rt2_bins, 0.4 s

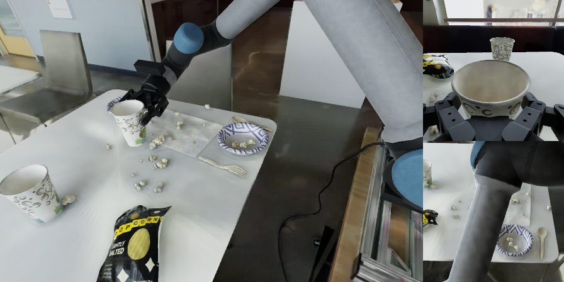R 688 208 108, -11 94 -31, 99 11 0, 80. Camera 173 535 457, 47 -64 -62, -83 -56 -4

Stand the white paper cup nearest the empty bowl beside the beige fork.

0 116 125 128 128 128 128 16
